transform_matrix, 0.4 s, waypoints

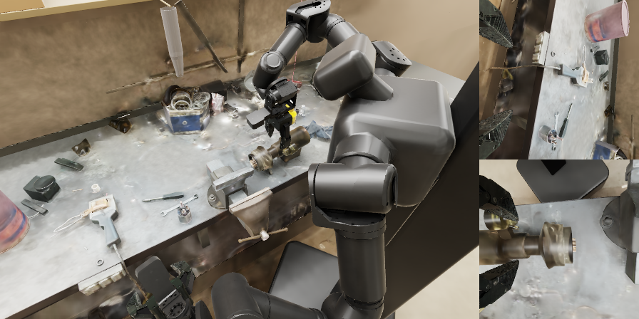R 268 -181 154, 6 -19 -98, 82 -55 15, 67. L 378 443 137, 75 -31 -59, -38 -93 1, 95. Camera 56 591 826, 31 -65 -70, -90 -43 -1
right matrix: 0.566 0.822 0.056 0.268 0.814 -0.548 -0.193 -0.181 -0.128 0.155 -0.980 0.154; gripper: 0.067
left matrix: 0.546 -0.380 0.747 0.378 -0.217 -0.925 -0.312 0.443 0.809 0.008 -0.587 0.137; gripper: 0.095

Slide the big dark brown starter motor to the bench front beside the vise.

right matrix: 0.570 0.817 0.086 0.274 0.813 -0.545 -0.205 -0.174 -0.121 0.186 -0.975 0.198
